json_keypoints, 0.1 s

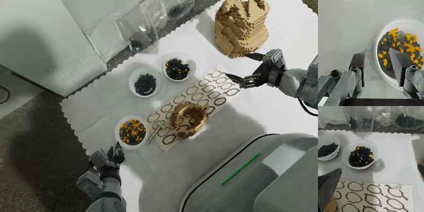R 309 -208 248, 81 12 -57, 14 -99 0, 101. L 347 303 98, 56 -23 -80, 1 -96 29, 31. Camera 244 164 790, 18 -13 -97, -60 -80 0
{"right": {"points": [211.2, -222.8, 316.6, 299.8, -148.3, 248.1, 317.3, -268.5, 247.7]}, "left": {"points": [280.5, 330.7, 194.0, 347.7, 278.4, 105.7, 347.1, 327.4, 91.0]}}

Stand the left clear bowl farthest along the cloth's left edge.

{"left": {"points": [279.0, 328.9, 186.2, 346.4, 276.4, 98.2, 345.2, 324.8, 83.1]}}
